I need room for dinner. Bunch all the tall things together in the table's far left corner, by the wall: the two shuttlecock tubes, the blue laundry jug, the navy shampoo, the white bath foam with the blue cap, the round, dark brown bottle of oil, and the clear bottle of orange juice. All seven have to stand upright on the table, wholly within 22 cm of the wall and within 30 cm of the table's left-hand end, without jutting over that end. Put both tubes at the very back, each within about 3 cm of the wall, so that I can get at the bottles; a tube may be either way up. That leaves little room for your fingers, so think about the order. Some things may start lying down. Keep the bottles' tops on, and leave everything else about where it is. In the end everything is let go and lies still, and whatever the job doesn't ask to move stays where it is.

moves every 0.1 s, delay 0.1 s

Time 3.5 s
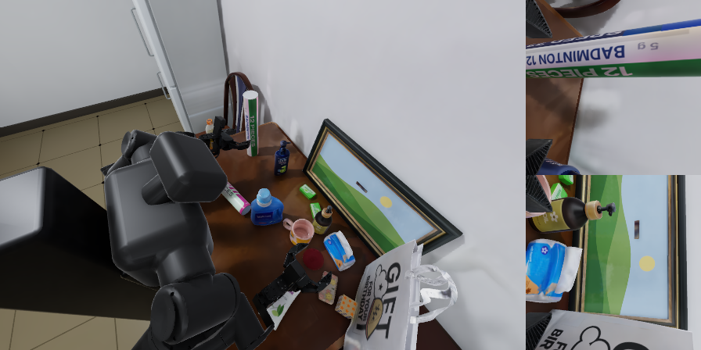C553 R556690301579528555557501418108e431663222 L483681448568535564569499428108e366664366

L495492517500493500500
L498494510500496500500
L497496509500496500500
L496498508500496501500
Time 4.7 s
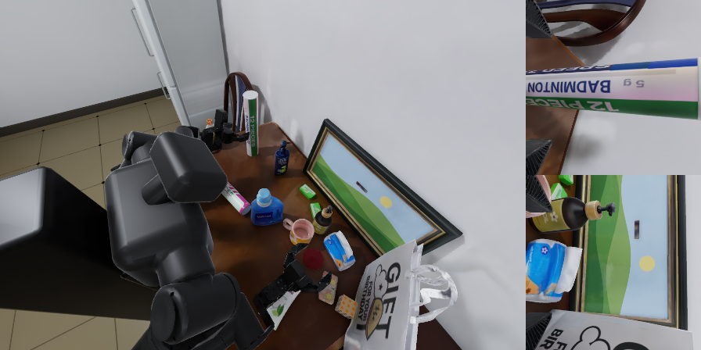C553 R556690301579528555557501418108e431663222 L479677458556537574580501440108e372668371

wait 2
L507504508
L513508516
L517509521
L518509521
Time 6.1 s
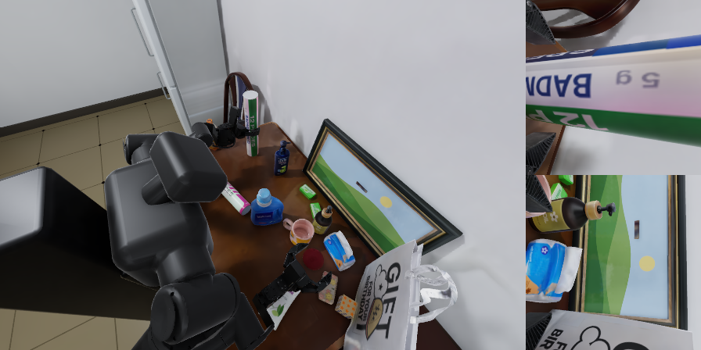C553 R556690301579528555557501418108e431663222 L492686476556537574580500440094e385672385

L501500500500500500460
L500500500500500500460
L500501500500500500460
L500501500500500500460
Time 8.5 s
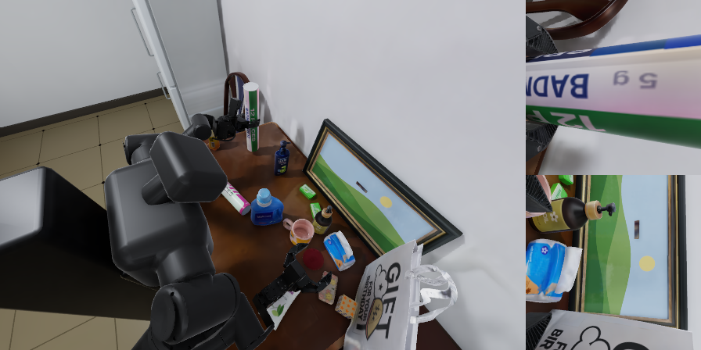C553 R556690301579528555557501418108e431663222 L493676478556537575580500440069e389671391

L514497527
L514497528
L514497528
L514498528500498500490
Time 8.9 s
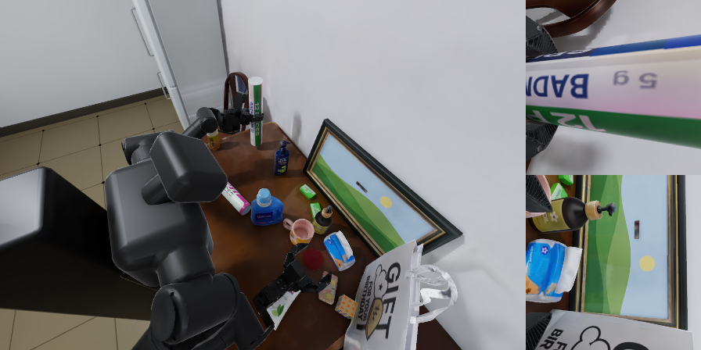C553 R556690301579528555557501418108e431663222 L498675489556537574580500440069e395669399

L514499528500497500490
L515500528499497500490
L515500528499497500490
L515500528500497500490
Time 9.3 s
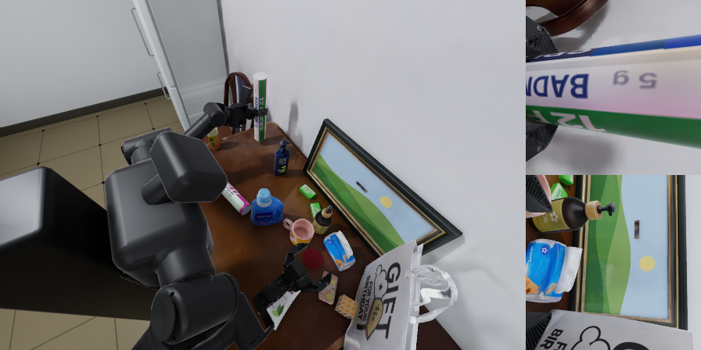C553 R556690301579528555557501418108e431663222 L503675498553538576582500443069e403667405

L515500528500497500490
L515500527
L515499527
L514499528
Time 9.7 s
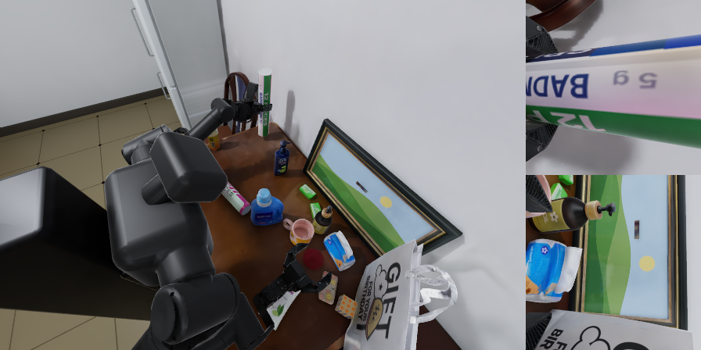C553 R556690301579528555557501418108e431663222 L509675509550538578584501446069e412664410

L514500528500501499490
L514503528
L513506528
L513508526
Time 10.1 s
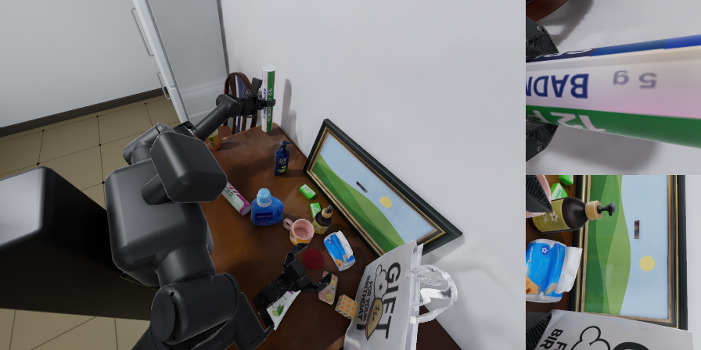C553 R556690301579528555557501418108e431663222 L515676522551537577583500445069e421658416

L513508526
L513510524
L512508520
L509506515
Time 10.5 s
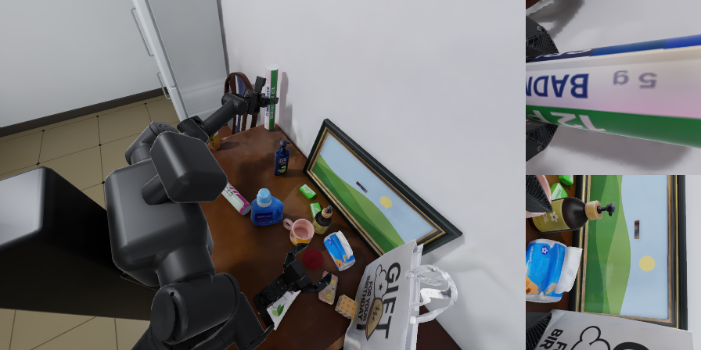C553 R556690301579528555557501418108e431663222 L520680532551537577583500445069e431653419

L507506512
L506506509
L505506507
L505504506
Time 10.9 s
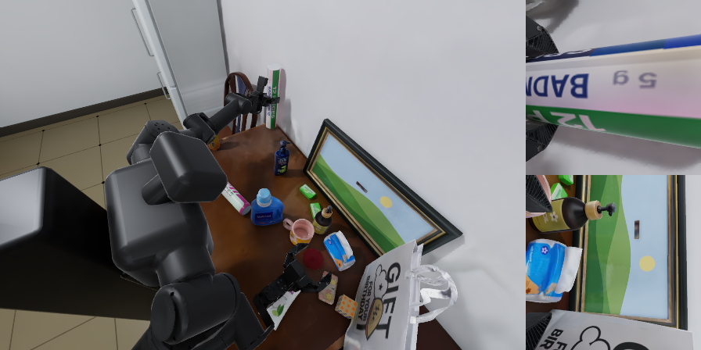C553 R556690301579528555557501418108e431663222 L522682537551537577583500445069e438648420

L503503504
L503504501
L502506501
L502508500
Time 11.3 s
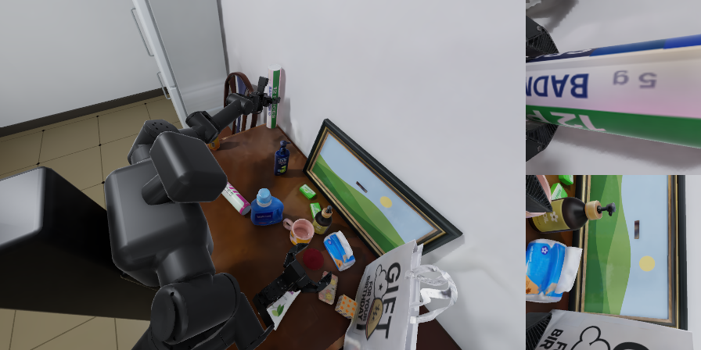C553 R556690301579528555557501418108e431663222 L523684538551537578583500445069e441646420

L502507500
L502504500
hold
hold
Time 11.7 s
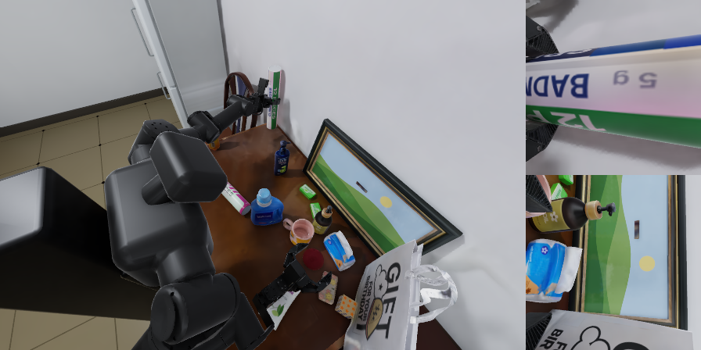C553 R556690301579528555557501418108e431663222 L523686539551537578584500445069e443645420

L501501499
L501501499
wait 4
L500501499500501500514
L500501499500501500512
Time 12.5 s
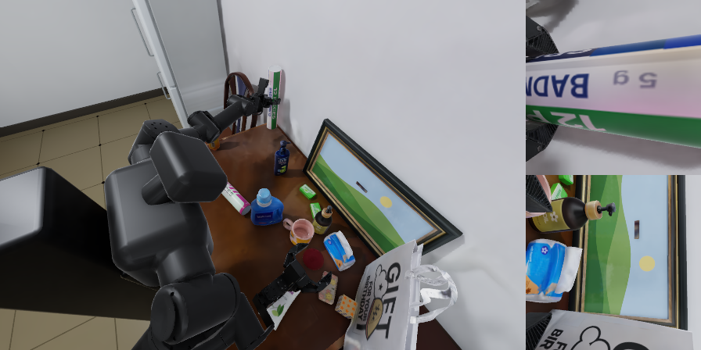C553 R556690301579528555557501418108e431663222 L523686539551537578583500445069e443645420

L499501500500500500510
hold
hold
hold
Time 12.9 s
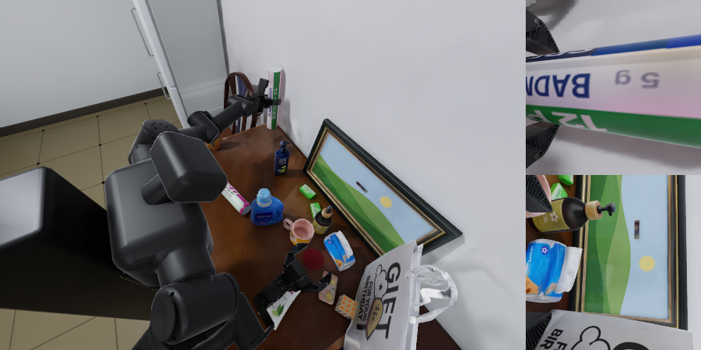C553 R556690301579528555557501418108e431663222 L524686538552537577583500444079e443645420

hold
L494496492
L489491484
L485490479
L484490477
L483490475
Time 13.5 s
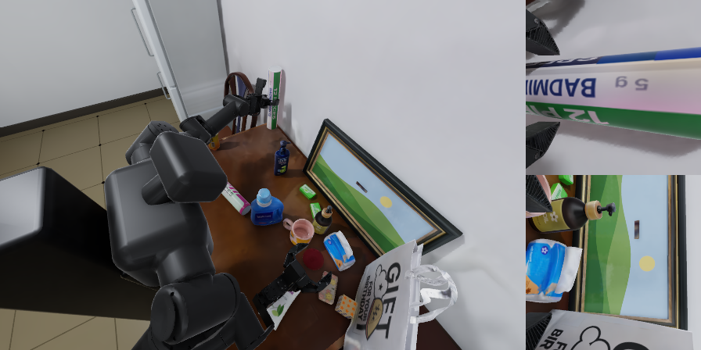C553 R556690301579528555557501418108e431663222 L520683533551537577583499445079e433652419

L483490475502500500500
L483494474503501499500
L483498473504502499500
L482500474505501498500
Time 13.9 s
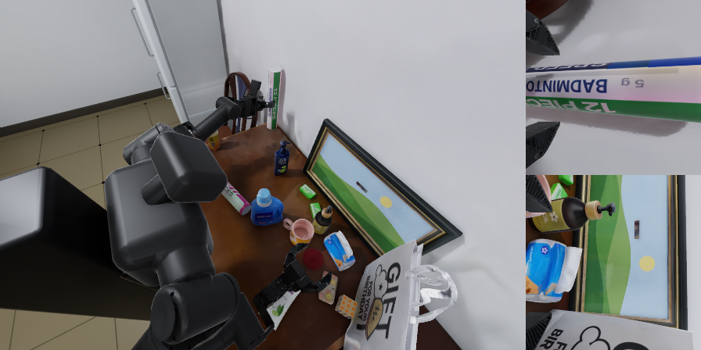C553 R556690301579528555557501418108e431663222 L514678523552535578583500444079e420659415

L482500473506502497500
L483503472506502497527
L482505472506502498527
L483505472506502498521
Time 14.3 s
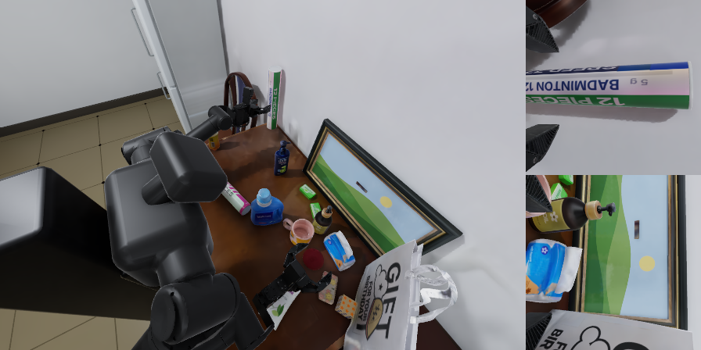C553 R556690301579528555557501418108e431663222 L506677512556525579582502442091e405666407

L482505472506502497509
L483506472506502497500
L482506472506502497500
L482506473505502497500
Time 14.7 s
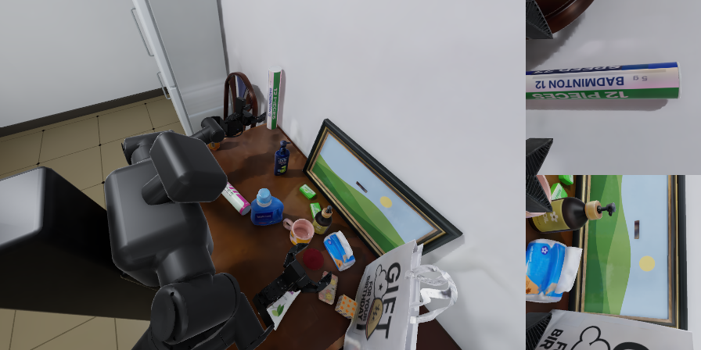C553 R556690301579528555557501418108e431663222 L500678501559514579580504440107e394669398

L482507473504502498500
L482507473502501498500
L482507474
L481508475498500498500
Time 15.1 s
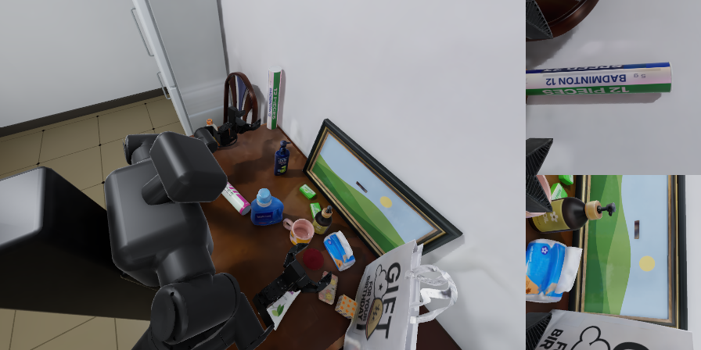C553 R556690301579528555557501418108e431663222 L493680490561508579579504438107e385671388

L481507475497499498500
L480508475495499499500
L481507475494499499500
L480508476493498499500e484497474
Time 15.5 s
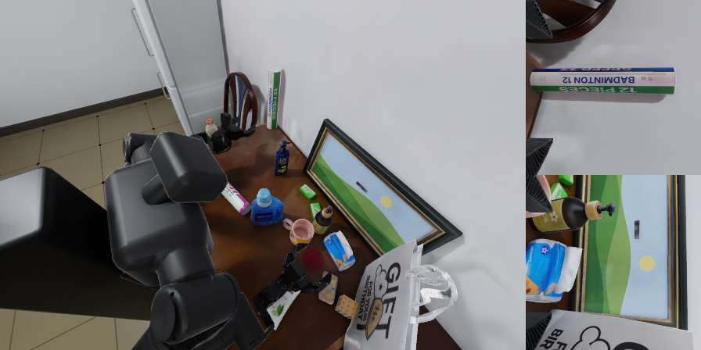C553 R556690301579528555557501418108e431663222 L487682481561510579579499439107e378670380

L480509475492498499500e485496473
L479509476490498499500
L479509477489498500500
L479509477488497501500
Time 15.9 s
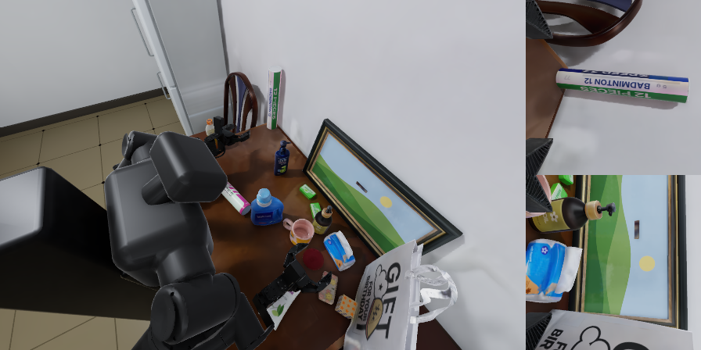C553 R556690301579528555557501418108e431663222 L478686470559521578581489442107e371668370

L479509477488497500500
L480508478487497500500
L479510478485496501500
L479508478484496501500
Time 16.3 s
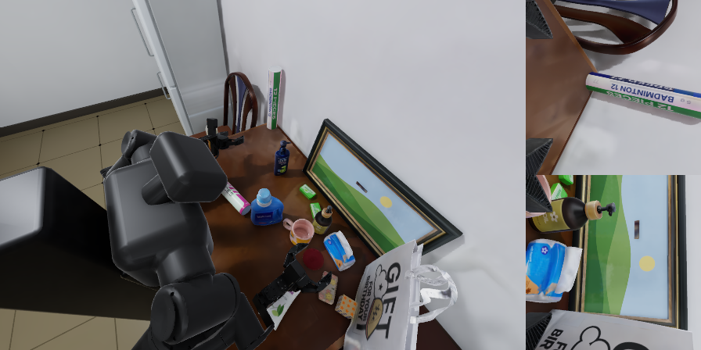C553 R556690301579528555557501418108e431663222 L470691461556536575583479449107e365664363

L478508479483496501500e484482496
L478508480483496501500e483481501
L479510479483496502500
L479510479483496501500
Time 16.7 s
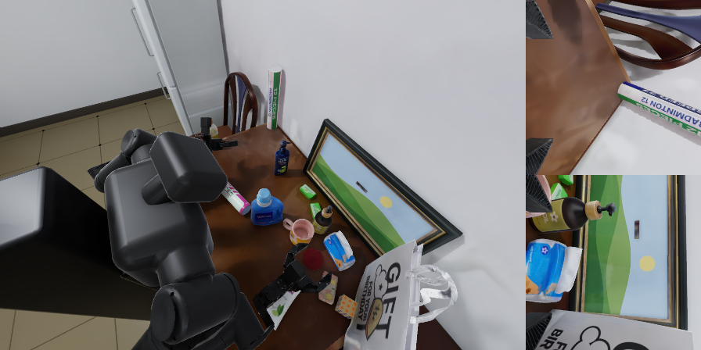C553 R556690301579528555557501418108e431663222 L462695451551555566586467461107e360658361

L480509480482495501500
L480510480482494501500e488484503
L482508480483495500500e488482504
L482510478482495501500
